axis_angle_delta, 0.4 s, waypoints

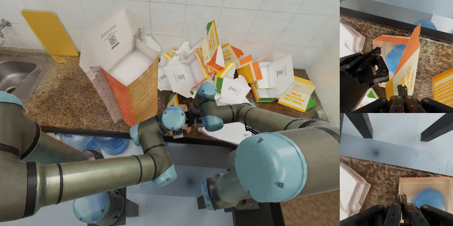R 360 -125 45, 0 12 -99, -1 99 12, 3. L 356 -40 165, 50 -14 -85, -2 98 -18, 0. Camera -64 64 914, 50 -9 -86, -10 -99 4

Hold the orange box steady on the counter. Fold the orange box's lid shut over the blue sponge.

right position: 0.0 0.0 -0.1; rotation: -0.79 0.59 -0.20 0.1; gripper: 0.3
left position: 0.2 -0.4 0.0; rotation: -0.99 0.11 -0.06 1.1; gripper: 0.0
